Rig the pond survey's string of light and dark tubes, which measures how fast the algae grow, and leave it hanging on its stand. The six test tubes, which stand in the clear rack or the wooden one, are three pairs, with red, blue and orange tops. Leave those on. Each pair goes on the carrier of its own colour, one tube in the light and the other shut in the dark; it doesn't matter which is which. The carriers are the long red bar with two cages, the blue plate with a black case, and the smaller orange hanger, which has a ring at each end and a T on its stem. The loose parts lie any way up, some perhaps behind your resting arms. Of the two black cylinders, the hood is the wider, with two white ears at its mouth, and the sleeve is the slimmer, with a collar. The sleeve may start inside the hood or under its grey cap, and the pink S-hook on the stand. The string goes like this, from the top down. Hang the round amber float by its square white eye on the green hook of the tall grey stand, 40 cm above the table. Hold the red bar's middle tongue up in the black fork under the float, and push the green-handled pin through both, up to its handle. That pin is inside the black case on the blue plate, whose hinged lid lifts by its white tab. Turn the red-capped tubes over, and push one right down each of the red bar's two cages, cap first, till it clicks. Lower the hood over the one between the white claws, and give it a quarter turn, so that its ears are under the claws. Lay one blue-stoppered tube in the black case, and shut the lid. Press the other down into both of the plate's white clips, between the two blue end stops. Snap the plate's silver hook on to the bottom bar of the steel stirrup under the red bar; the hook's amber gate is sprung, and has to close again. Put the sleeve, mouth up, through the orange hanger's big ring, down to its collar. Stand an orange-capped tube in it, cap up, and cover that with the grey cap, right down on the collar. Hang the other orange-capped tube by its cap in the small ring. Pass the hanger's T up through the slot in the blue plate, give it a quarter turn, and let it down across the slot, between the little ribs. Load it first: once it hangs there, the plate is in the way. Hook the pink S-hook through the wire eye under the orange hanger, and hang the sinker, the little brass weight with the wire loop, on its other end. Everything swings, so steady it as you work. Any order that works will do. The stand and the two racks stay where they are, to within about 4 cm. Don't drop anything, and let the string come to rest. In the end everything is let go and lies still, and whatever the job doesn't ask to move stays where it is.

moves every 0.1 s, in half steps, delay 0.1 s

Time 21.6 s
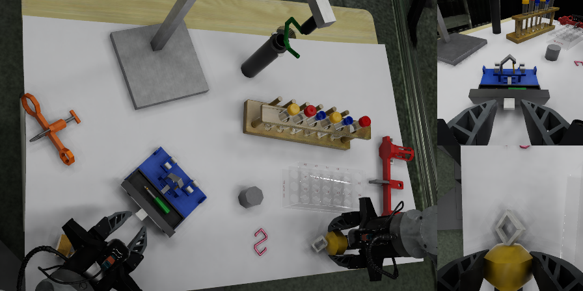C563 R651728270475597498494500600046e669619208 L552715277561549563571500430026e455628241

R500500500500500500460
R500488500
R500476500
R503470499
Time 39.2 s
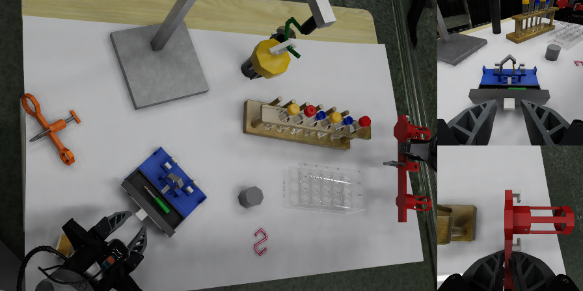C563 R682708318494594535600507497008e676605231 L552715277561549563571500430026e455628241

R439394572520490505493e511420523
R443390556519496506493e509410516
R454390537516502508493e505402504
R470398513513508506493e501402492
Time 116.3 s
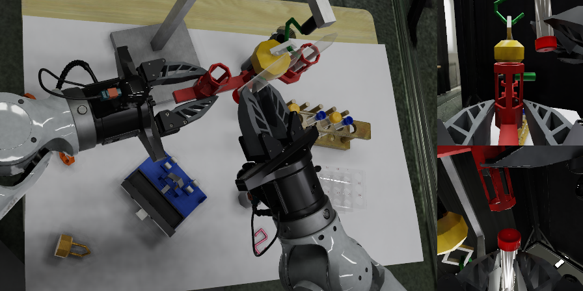C563 R566633309449472581421478443015e651638199 L562656316593500535535500407029e459639226

R491498514507500492490
R491496514507502492490
R490496511507502492490
R492498510506500496490
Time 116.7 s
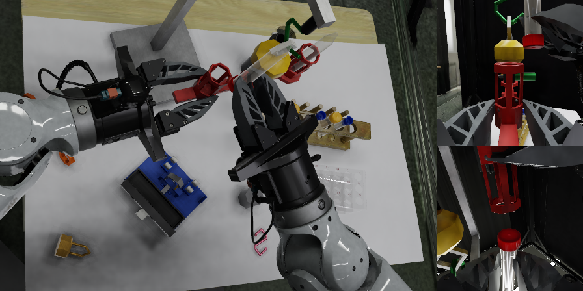C563 R563632311447471580420486442015e649640201 L562656316593500535535500407029e459639226

R495500509504500495490
R495498509504502495490
R495498509504502495490
R496500507504500495490
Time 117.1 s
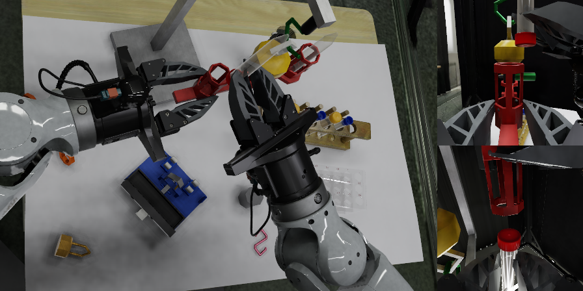C563 R562631313446471579419491442015e649641203 L562656316593500535535500407029e459639226

R496500507504500495490
R494498506504500495490
R494498506504500495490e506502519
R496500507505502498490e508500520
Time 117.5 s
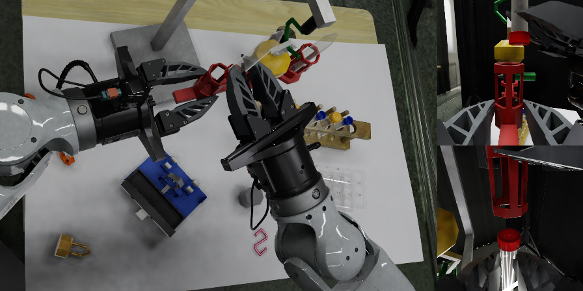C563 R561631314445470578419495442015e648642205 L562656316593500535535500407029e459639226

R494500506506500496490
R494500506
R496498507504500495490
R494500506504502495490
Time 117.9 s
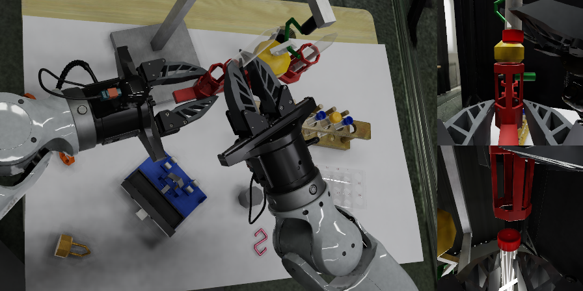C563 R561631315445469578419498442015e649642207 L562656316593500535535500407029e459639226

R494500506504502495490
R496500505e509498516
R501500504e512496515
hold
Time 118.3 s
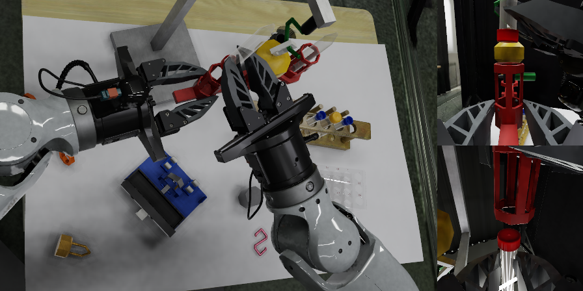C563 R560631316445469577418502442015e649643209 L562656316593500535535500407029e459639226

hold
hold
R500512500499500502490
R499522496499500504490
R499530496
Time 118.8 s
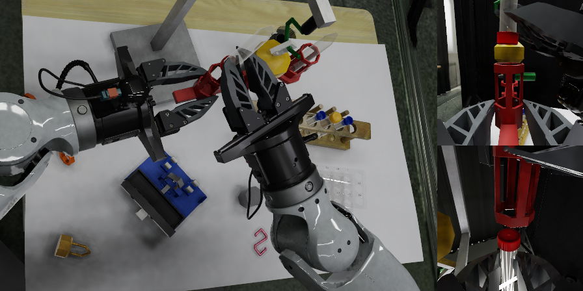C563 R560632316445468577418502442015e650643210 L562656316593500535535500407029e459639226

R499532497
R498524499
R496522499e503500510
R498526499e502500511
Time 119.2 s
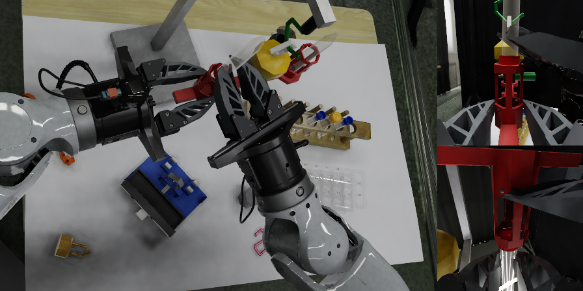C563 R560637315445468577418501442015e649643209 L562656316593500535535500407029e459639226

R498522499
R500510500
hold
R499500502499500502514
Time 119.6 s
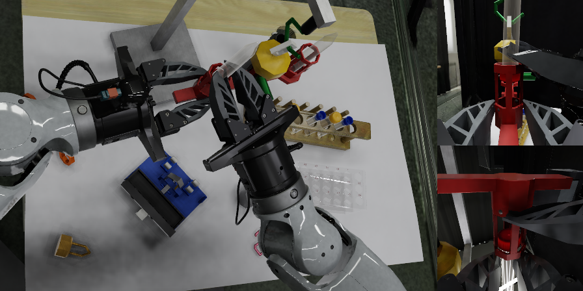C563 R560640315445469577418501442015e649643211 L562656316593500535535500407029e459639226

R499500502499500502507
hold
hold
hold
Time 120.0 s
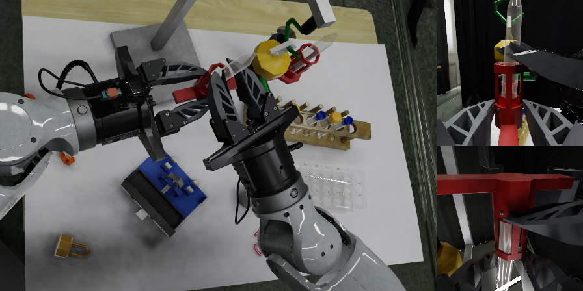C563 R560640315445468577418500442022e649643211 L562656316593500535535500407029e459639226

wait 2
R497488501
R496476505
R498474506
R501486503
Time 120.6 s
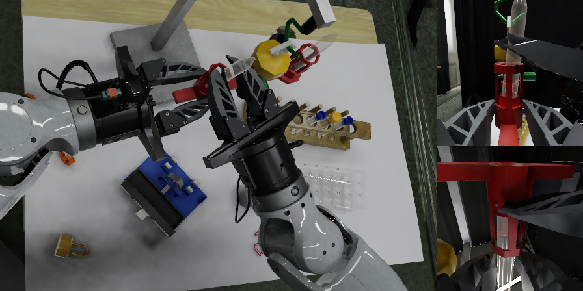C563 R559638316445469577419500442021e649643211 L562656316593500535535500407029e459639226

R502496501e509496510
Re508496509
hold
R500498500500500500478
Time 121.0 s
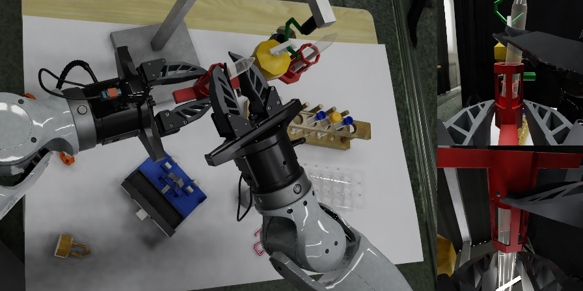C563 R559637316445469577418500442021e650643212 L562656316593500535535500407029e459639226

R500498500500500500478
R500498500500500500487
R502500501500500500487
R502500501501500498487
R500504500
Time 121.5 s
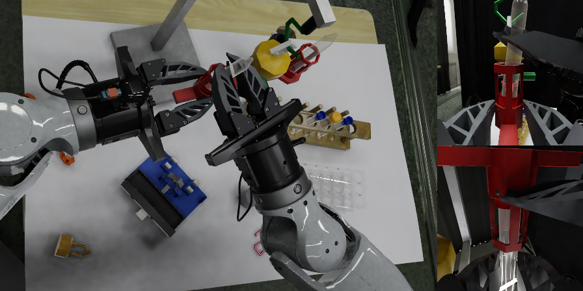C563 R559637316445468577419500442014e650643212 L562656316593500535535500407029e459639226

R500510500
R500514500
R500516500
R500518500
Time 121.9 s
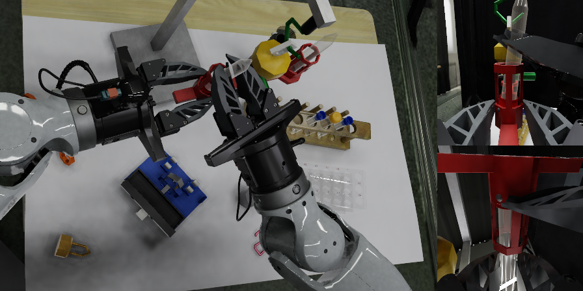C563 R559637316445468577419500442014e650643213 L562656316594500535535500406029e459639226

R499524502
R499522502e505498510
R500516500e506496508
R500510500
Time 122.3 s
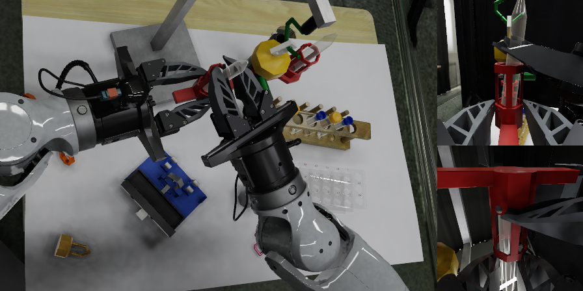C563 R559639316445468577419500442014e650643213 L562656315594500535535500406029e459639226

R500506500
R500504500498502499514
R502504501500502500514
R503502499500500500511
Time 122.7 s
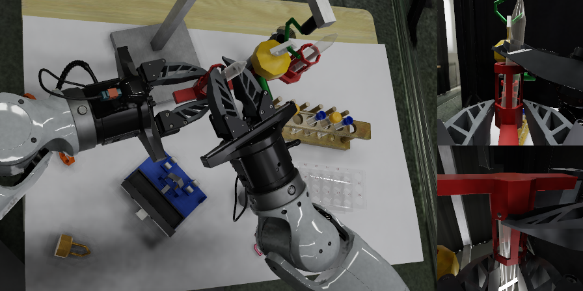C563 R559640316445468577418500442020e650643214 L563656315594500535535500406029e459639226

R500502500
hold
hold
hold
